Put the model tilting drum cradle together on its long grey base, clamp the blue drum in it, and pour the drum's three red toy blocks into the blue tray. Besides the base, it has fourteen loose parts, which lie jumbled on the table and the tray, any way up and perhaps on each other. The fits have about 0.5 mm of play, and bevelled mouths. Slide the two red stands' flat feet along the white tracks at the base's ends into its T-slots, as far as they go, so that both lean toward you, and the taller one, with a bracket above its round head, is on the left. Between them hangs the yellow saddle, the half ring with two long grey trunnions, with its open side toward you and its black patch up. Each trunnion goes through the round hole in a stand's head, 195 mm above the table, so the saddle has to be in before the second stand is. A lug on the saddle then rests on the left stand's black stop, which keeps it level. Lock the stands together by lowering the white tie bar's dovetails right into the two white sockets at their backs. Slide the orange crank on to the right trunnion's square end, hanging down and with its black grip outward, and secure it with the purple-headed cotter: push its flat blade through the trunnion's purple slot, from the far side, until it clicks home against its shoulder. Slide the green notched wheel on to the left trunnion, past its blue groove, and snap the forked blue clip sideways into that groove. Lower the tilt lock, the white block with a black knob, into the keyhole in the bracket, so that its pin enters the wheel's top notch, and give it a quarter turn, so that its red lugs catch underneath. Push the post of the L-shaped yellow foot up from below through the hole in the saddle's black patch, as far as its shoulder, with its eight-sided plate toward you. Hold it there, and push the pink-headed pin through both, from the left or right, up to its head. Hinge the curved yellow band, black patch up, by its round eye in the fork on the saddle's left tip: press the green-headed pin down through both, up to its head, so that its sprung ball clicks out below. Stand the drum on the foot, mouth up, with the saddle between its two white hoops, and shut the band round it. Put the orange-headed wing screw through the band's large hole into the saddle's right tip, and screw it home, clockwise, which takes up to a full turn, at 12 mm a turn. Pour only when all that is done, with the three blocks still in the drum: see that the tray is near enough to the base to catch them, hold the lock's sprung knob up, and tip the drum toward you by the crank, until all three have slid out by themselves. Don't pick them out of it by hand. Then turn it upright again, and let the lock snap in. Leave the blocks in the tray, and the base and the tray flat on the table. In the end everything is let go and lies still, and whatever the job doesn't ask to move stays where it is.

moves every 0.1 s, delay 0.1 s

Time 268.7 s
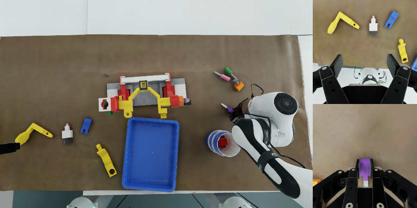C583 R597710265500600500435500424022e603579167 L381637231500600500600500509081e396578113

hold
hold
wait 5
R500494500
R500488500
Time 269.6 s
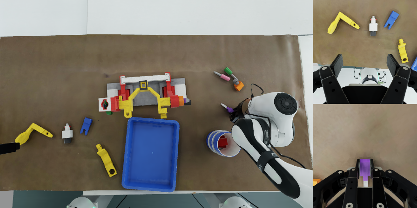C583 R597710265500600499436500423022e604579167 L381637232500600500600501509081e396578113

R500483500
R500479500
R500475499
R501472498
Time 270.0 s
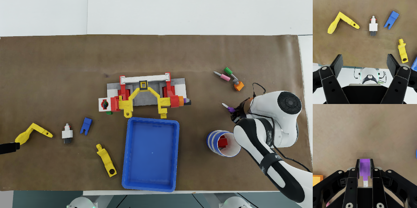C583 R597706265500600499436499423022e604578164 L381637232500600500600501509081e396578113

R501473497
R501475496
R500481497500499499490
R500486497
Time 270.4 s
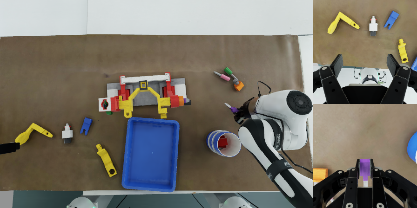C583 R597698264500600499436499423022e604577159 L381637232500600500600501509081e396578113

R500491499
R501495500500498499490
R502498501
R503499501
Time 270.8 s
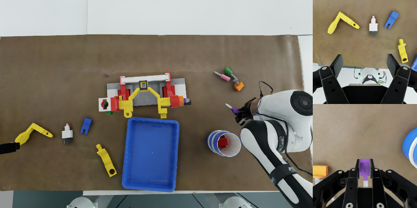C583 R596694263500600499437499422022e604576157 L381637232500600500600501509081e396578113

R503500501
R503500501
R502500501
R502500501
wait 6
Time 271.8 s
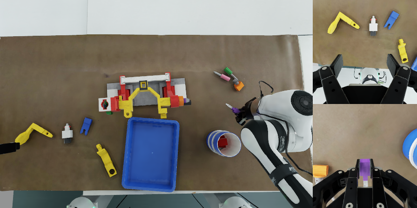C583 R597694264500600499438499422022e604576157 L381637232500600500600501509081e396578113

hold
hold
hold
hold
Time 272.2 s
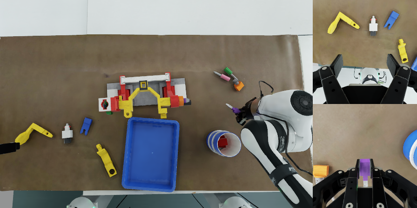C583 R597694264500600499438499422022e604576157 L381637232500600500600501509081e396578113

R497494501499496499490
R494487501499492497490
R488484504497483495490
R483484507496475494490
R476486511494466493490
